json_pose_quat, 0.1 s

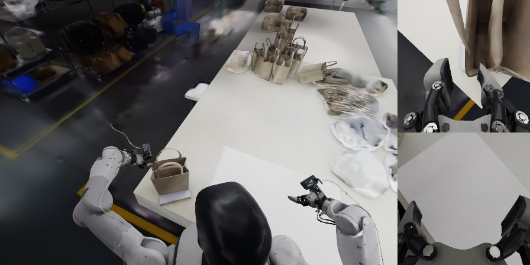R 255 -440 366, 74 30 -60, 40 -91 4, 126. L 528 333 282, 29 -68 -67, -96 -25 -16, 38. Camera -87 78 1230, 66 -4 -75, -7 -100 0
{"right": {"position": [0.255, -0.440, 0.366], "rotation": [0.075, -0.872, -0.194, -0.443], "gripper": 0.126}, "left": {"position": [0.528, 0.333, 0.282], "rotation": [0.186, 0.705, -0.583, 0.359], "gripper": 0.038}}

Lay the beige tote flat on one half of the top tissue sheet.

{"left": {"position": [0.533, 0.321, 0.265], "rotation": [0.188, 0.708, -0.582, 0.352], "gripper": 0.032}}
